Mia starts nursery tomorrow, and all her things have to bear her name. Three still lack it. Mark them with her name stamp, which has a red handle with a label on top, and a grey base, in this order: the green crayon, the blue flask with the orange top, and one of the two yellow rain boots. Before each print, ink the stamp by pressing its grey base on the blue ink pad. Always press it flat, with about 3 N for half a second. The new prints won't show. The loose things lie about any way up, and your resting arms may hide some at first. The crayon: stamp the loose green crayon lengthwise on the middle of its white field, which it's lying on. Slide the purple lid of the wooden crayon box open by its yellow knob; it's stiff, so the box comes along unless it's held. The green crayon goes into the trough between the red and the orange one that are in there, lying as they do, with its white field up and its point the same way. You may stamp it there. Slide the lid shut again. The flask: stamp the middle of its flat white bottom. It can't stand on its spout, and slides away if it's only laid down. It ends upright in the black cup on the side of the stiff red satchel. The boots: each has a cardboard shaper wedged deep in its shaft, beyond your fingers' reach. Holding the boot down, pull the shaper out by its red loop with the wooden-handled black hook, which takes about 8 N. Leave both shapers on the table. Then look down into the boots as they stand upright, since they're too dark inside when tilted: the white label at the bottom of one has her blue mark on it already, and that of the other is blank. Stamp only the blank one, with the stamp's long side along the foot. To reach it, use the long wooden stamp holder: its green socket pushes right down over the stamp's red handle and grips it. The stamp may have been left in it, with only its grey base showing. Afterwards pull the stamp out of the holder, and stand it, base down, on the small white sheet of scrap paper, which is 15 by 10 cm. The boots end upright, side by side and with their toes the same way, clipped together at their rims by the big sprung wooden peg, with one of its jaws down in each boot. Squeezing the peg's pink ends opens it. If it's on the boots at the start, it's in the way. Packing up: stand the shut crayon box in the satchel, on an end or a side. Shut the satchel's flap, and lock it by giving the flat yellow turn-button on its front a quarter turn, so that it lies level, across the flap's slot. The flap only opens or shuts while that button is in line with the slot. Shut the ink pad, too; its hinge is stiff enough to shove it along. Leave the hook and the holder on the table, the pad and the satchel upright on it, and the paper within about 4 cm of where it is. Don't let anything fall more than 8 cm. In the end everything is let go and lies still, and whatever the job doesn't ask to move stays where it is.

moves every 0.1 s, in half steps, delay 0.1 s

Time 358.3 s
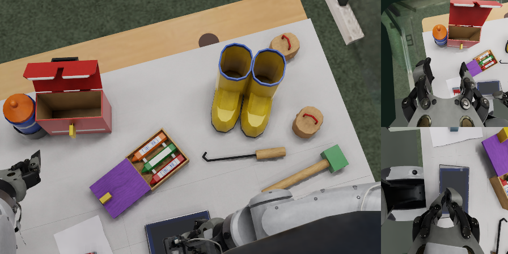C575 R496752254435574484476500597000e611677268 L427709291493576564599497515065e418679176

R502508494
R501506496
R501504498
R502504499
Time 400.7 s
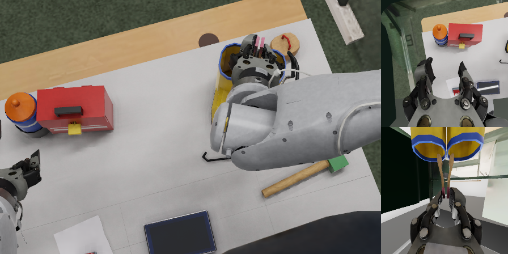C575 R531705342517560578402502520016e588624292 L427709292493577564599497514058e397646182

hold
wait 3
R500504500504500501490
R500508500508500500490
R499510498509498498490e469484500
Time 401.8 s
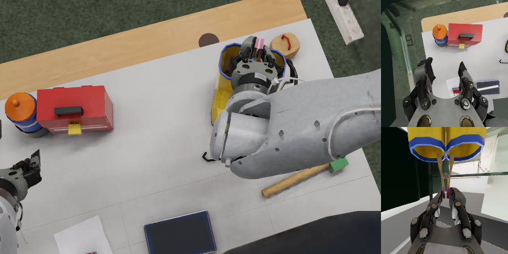C575 R531706342516556581402501519016e582621292 L427709292493577564599497514058e397646182

hold
R498504501
R498510501
R498514499e472484496
R500516500e464476494
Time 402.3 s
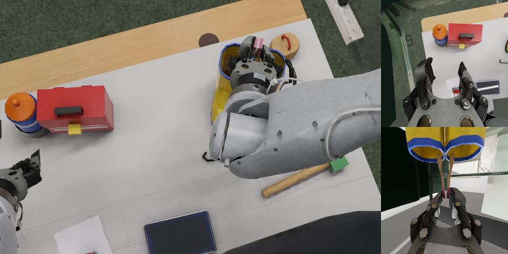C575 R531708342517556581402500520016e581621292 L427709292493577564599497514058e397646182

R497510503
R499510502
R501514498e472486494
R501516498e467484493
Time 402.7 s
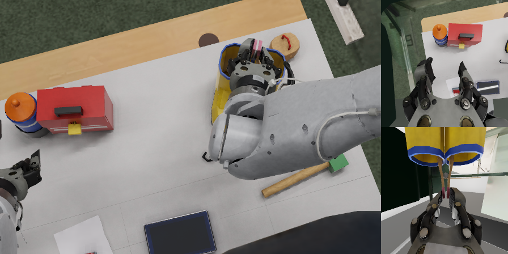C575 R531710342516555582402500520016e576619291 L427709292493577564599497514058e397646182

R498508501
R498510501
R500516500
R501514498e478496496
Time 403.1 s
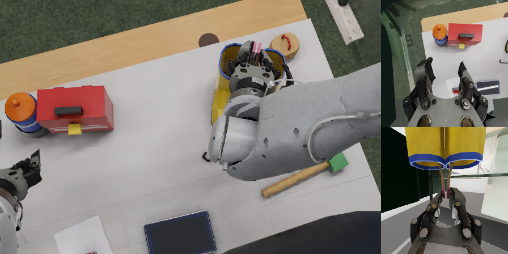C575 R530712343516555582402501519016e572617290 L427709292493577564599497514058e397646182

R501514498e474492495
R498510501
R498514499
R501518498
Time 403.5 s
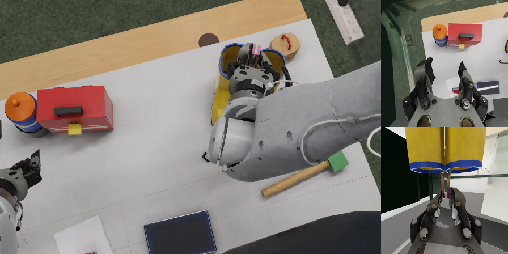C575 R531714343516555582402501519016e569617290 L427709292493577564599497514058e397646182

R501512498
R500500500500500500490
R500500500
hold
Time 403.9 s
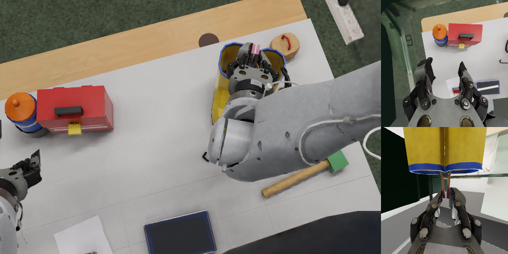C575 R530715343516554582402500519016e569618290 L427709292493577564599497514058e397646182

hold
R500502500500500500535
R500502500500500500535
R500502500500500500529
R501502498500500500510
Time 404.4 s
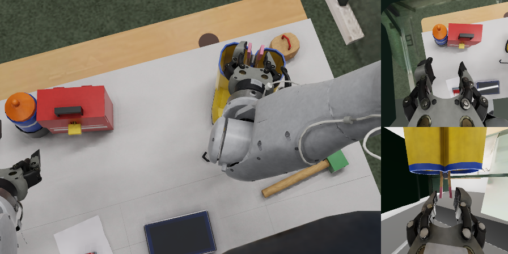C575 R530715344516554582402500519045e569618290 L427709292493577564599497514058e397646182

hold
hold
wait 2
R497494487
R494486476
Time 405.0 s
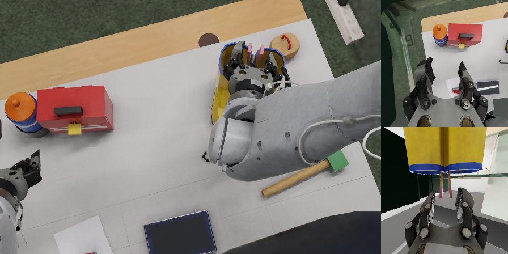C575 R531715343517554582402501520050e568617290 L427709292493577564599497514058e397646182

R488476461
R488470455e475460485
R487476463e467458483
R489480480
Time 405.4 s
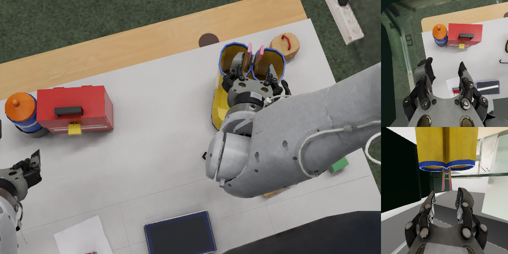C575 R529711336517555582402500520050e567614289 L427709292493577564599497514058e397646182

R496490493
R499496498e493490496
Re493492496
hold
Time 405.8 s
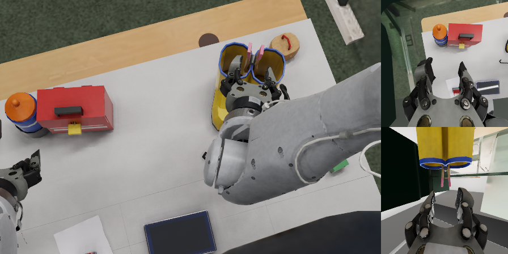C575 R529709334516554583402500519050e564611287 L427709292493577564599497514058e397646182

hold
hold
R518498501494502498500
R535496501487504496500
R572490503480506499500
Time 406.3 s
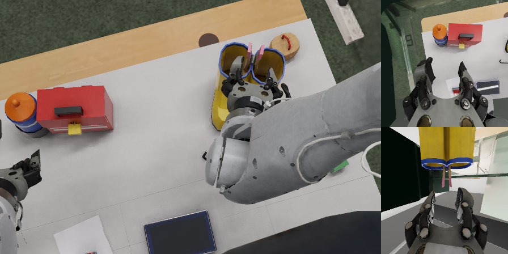C575 R532710333518558579402503520050e568608286 L427709292493577564599497514058e397646182

R598484506475506501500e591442492
R605478502489498511507e613448488
R592472498506490522507
R581470479514496508507
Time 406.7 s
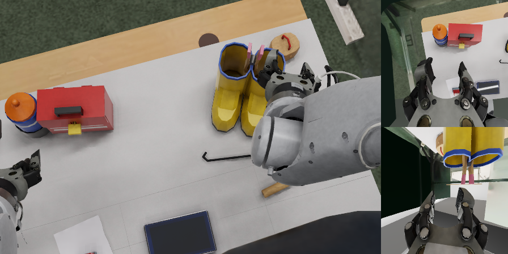C575 R546706334512565575402498517054e581600285 L427709292493577564599497514058e397646182

R570460474521506491500
R537466479518504488500
R521482485509502490500
R508490494504502495500
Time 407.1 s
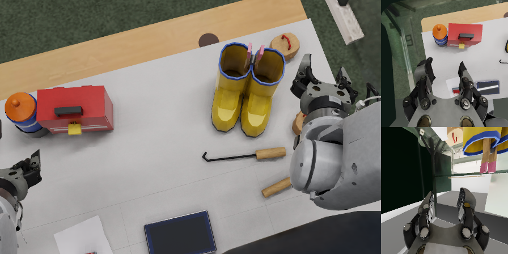C575 R558700330515555582402499519059e588597284 L427709292493577564599497514058e397646182

R501496498e487492496
Re488494497
hold
hold
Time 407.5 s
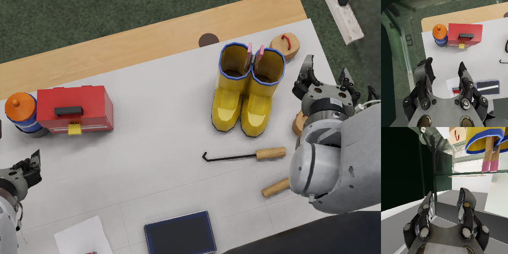C575 R558699330517554582402501519059e586596283 L427709292493577564599497514058e397646182

hold
hold
hold
hold
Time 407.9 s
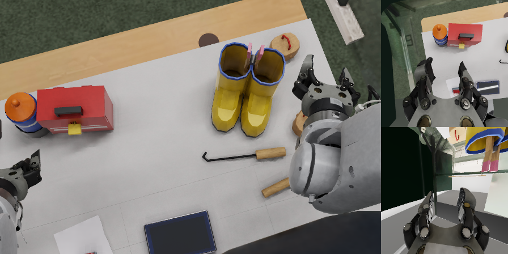C575 R558699330517554582402501519059e586596283 L427709292493577564599497514058e397646182

hold
hold
hold
hold
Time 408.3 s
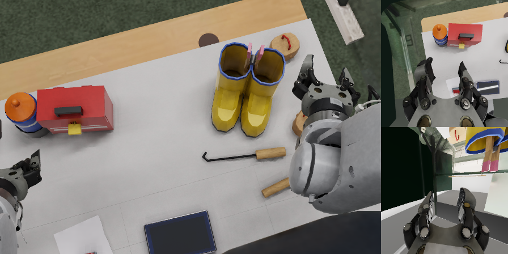C575 R558699330517554582402501519059e586596283 L427709292493577564599497514058e397646182

hold
hold
hold
hold
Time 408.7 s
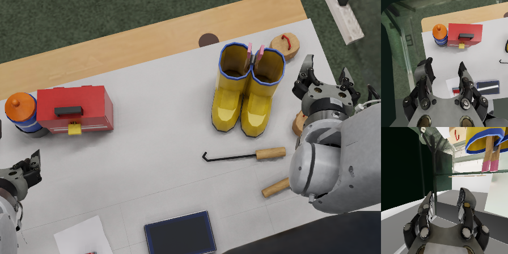C575 R558699330517554582402501519059e586596283 L427709292493577564599497514058e397646182

done
